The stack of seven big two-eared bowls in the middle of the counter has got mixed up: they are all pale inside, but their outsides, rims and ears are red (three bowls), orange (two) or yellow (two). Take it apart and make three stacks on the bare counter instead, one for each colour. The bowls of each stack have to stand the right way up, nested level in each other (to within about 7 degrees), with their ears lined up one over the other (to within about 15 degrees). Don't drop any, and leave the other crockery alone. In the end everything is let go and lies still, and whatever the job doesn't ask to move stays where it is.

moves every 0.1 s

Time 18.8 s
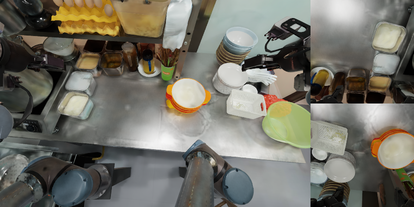C564 R589586326498587549400498499088 L410586326501588548400501500087

R496506500498504500460
R493513500496507501460
R482531500491517502460
R472548500487526503490
R461568499482537506460
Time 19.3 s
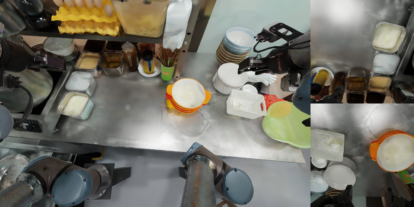C564 R586592325502590543401497511054 L410586326501588548400501500087

R452583499479546509467
R446593499477551512480
R442598498477554514481
R444595498479552516491
R447590497481549516500
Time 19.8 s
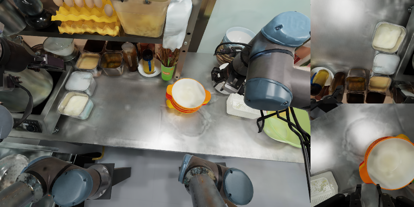C564 R570618326505598520420492559028 L410586326501588548400501500087

R456574497486540514500
R464560498489533512500
R474543498493523509500
R482530499495516507500
R489519499497510505500
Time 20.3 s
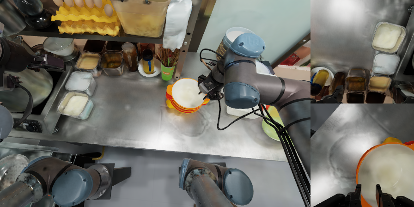C564 R560635325497600508444492582028 L410586326501588548400501500087

R493511500498506503500
R496506500499503502500
R498503500
R499502500
hold
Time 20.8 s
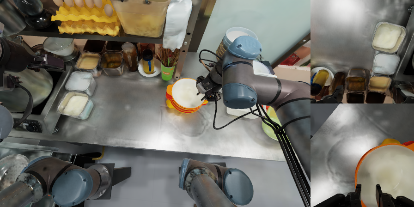C564 R559637325495600507447491585028 L410586326501588548400501500087

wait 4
R503507496
R507513492
R511529488
R514542485
R512546487
R509546490
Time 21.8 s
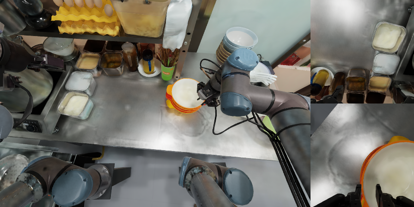C564 R562647322495600507447491585028 L410586326501588548400501500087

R505536494
R502527497
R501517498
R500510499
R500505500
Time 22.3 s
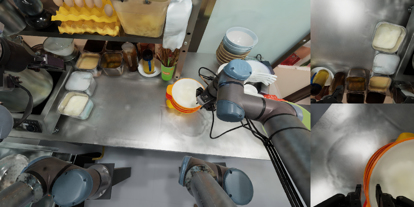C564 R563654321495600507447491585028 L410586326501588548400501500087

R500502500
hold
hold
hold
R500500500500500499472
R500500500500500499472
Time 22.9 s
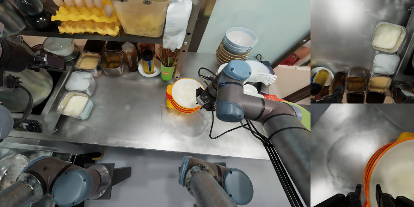C564 R563655321495600507447491585028 L410586326501588548400501500087

R500500500500500499472
hold
R500501500500500500484
R500501500500500500494
R500497500500500500495
R500492500500500500495
R500485500505500503494
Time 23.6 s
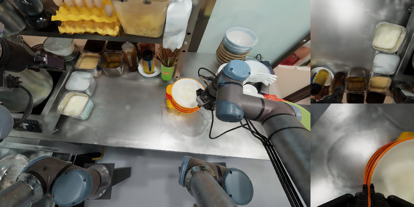C564 R563655321496600507447492585006 L410586326501588548400501500087

R500479500510500507495
R500473500519500512495
R500472500526500517495
R496463501526500516495
R492455502524500515496
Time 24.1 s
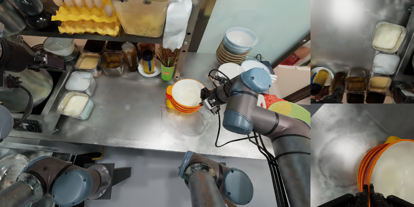C564 R563647320484595525450470581004 L410586326501588548400501500087

R490456503518500510496
R489460503511500506496
R491469502506500503496
R494476502503500501496
R496484501
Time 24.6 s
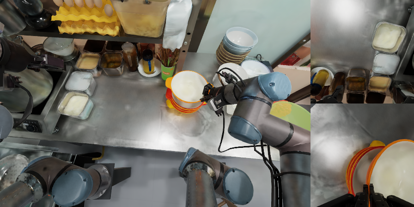C564 R560636321478591536452458577004 L410586326501588548400501500087

R497490501
R498494501
R499496501
R500497501
R500498500
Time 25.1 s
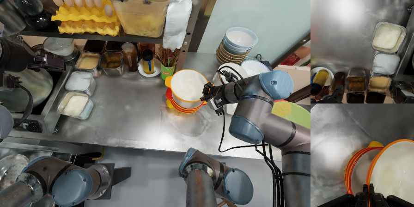C564 R559635321478590536452457577004 L410586326501588548400501500087

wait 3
R492499502
R485499504
R464499508
R446500511
R425500515501501500496
R409500518
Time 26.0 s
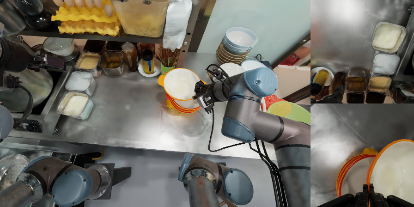C564 R548635324478590537452457577004 L410586326501588548400501500087

R398505520
R392510521501502501496
R391523521
R392533520
R396545519
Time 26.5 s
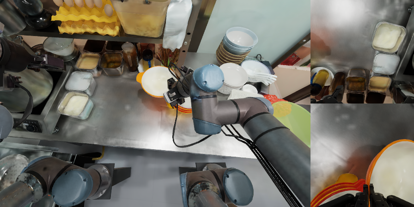C564 R517639331478590537454457577004 L410586326501588548400501500087

R399554518
R406561517500501500496
R411565516
R433566511
R453566507
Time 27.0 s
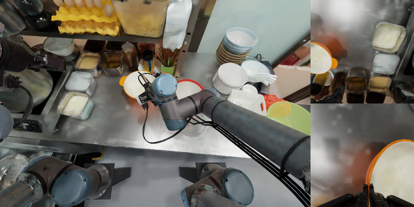C564 R490656336478590538454457578004 L410586326501588548400501500087

R472557504
R485547502
R493535500
R497526499
R499517499
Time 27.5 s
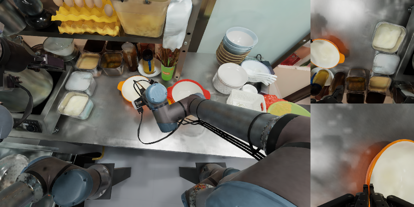C564 R485669337478590538455456578004 L410586326501588548400501500087

R500510499
R500506499
R500503499
R500502499
hold
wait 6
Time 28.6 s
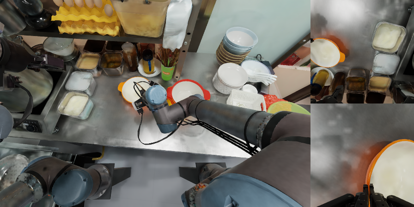C564 R485671337478590538455456578004 L410586326501588548400501500087

R500501500500501500524
R500500500500501500524
R500500500500501500524
R500499500500500500524
R502492497500500500513
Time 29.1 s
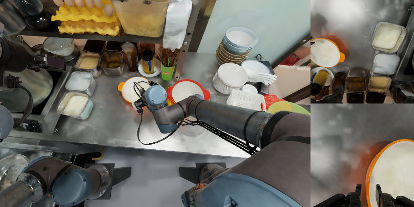C564 R485671337479590538455456578028 L410586326501588548400501500087

R504485494
R511470488
R517457484499500500500
R539449483496501498500
R558444483494502496500
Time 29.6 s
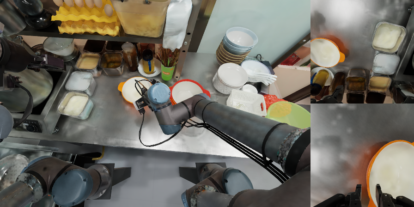C564 R489662333479591537455458579028 L410586326501588548400501500087

R578446485491503495500
R593449486489503494500
R603457487487504493500
R609463487486504493500
R611469487485504492500
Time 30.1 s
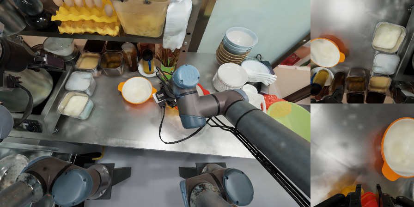C564 R517649329487596526455470584028 L410586326501588548400501500087

R613473487485504493500
R606478488486504493500
R599481489487504494500
R581484491489503495500
R566487492491502496500
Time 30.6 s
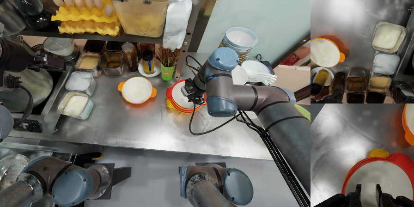C564 R547643326494599513457486589028 L410586326501588548400501500087

R547490494494502497500
R534492496496501498500
R521495498
R512496499
R507497500
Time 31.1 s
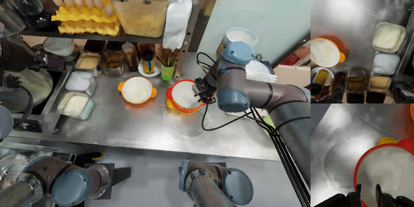C564 R557641325496600508458491590028 L410586326501588548400501500087

R504497500
R502498500
R501498500
R501498500
R501498500
R501498500
R501498500
R501498500
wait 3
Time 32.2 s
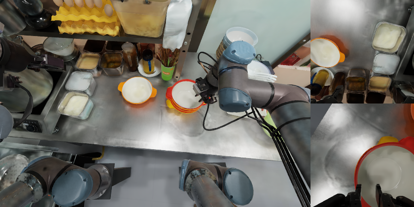C564 R558640324497600508458491590028 L410586326501588548400501500087

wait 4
R502507495
R505514491
R508530485
R510544481
R508548483
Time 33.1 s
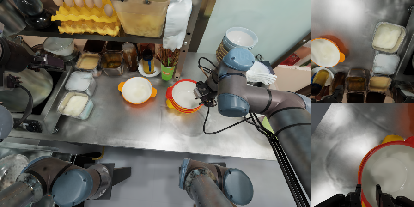C564 R559646322497600508458491590028 L410586326501588548400501500087

R506548487
R503538492
R501529495
R500519497
R500511498
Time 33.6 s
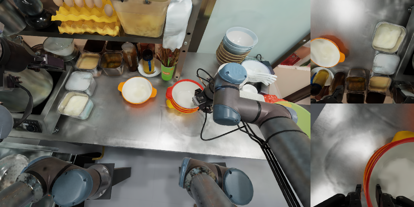C564 R561656319497600508458491590028 L410586326501588548400501500087

R500507499
R500504499
R500503500
hold
hold
hold
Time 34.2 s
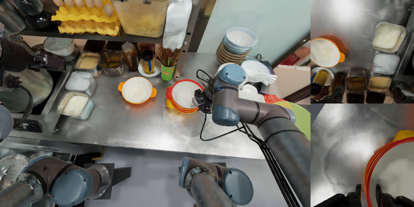C564 R561657319497600508458491590028 L410586326501588548400501500087

R500502499500500500472
R500503499500500500472
R500502499500500500472
R500502499
R500502500499500500485
